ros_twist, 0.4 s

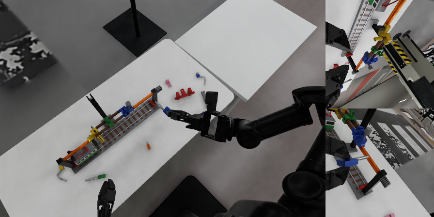R 460 -251 215, 85 20 -49, -19 -74 -64, 12. L 406 132 259, 73 -65 -23, -27 -58 77, 25. Camera 242 6 1053, 28 -27 -92, -69 -72 0

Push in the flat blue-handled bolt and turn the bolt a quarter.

right_twist: {linear: {x: -0.023, y: 0.111, z: 0.027}, angular: {x: 0.29, y: 0.02, z: -0.02}}
right_gripper: {position: 0.000}
left_twist: {linear: {x: -0.001, y: -0.036, z: -0.006}, angular: {x: -0.31, y: 0.11, z: 0.11}}
left_gripper: {position: 0.026}
